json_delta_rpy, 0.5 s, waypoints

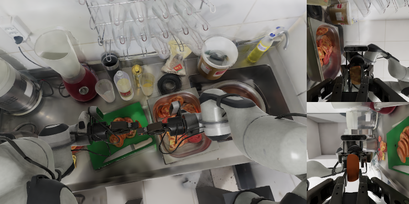R 377 124 471, 0 100 0, 0 0 -100, 28. L 403 139 470, 0 -100 0, 0 0 100, 37. Camera 222 97 1207, 35 -5 -94, -16 -99 0

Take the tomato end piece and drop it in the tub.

{"right": {"position": {"x": 26.8, "y": -105.4, "z": 10.3}, "rotation": {"roll": -4.1, "pitch": 0.0, "yaw": -1.8}}, "left": {"position": {"x": -4.4, "y": 46.9, "z": 7.9}, "rotation": {"roll": 3.5, "pitch": -0.1, "yaw": 0.5}, "grip": 0.87}}
